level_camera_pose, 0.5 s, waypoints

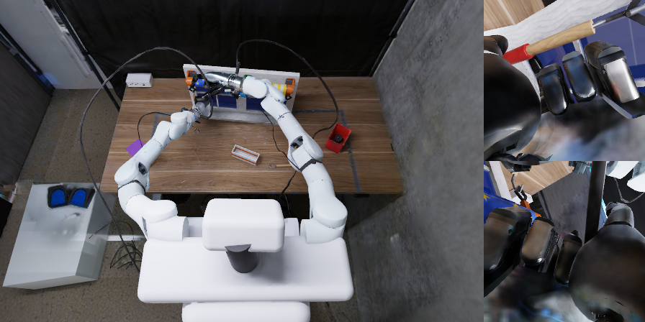R -209 964 832, -77 58 -27, 44 16 -89, 52, tips -28 -130 246, -26 -195 247, -5 -142 145, 20 -138 143, 37 -147 131. L -257 1200 938, -51 52 69, 79 -5 61, 31, tips -43 146 231, -43 187 229, -20 155 132, 0 156 130, 15 166 116. Camera 1308, -1 89 46, 100 2 0
R448741458423558473544516411052t500500500i500500500m500500500r500500500l500500500 L436800484449552569579495561031t500500500i500500500m500500500r500500500l500500500

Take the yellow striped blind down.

R453739460433570475544511411054i500501500 L443794475450552570579495560034
